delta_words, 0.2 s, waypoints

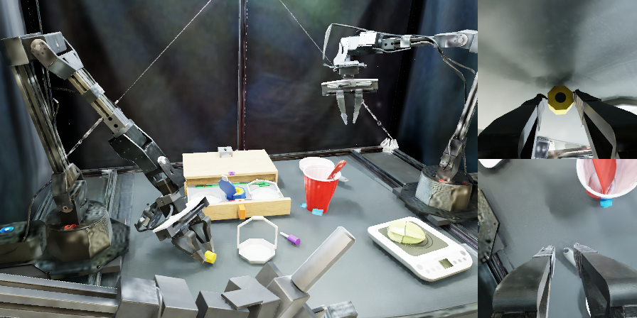R 315 299 997, -1 85 -53, -96 13 23, 15. L -66 501 658, 44 87 -21, 43 0 90, 22. Camera 525, 0 39 92, 100 -1 0

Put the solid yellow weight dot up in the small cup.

R right 0 tipaway 0 open 1 L right 1 up 25 away 1 cw 1 tipleft 1 close 12
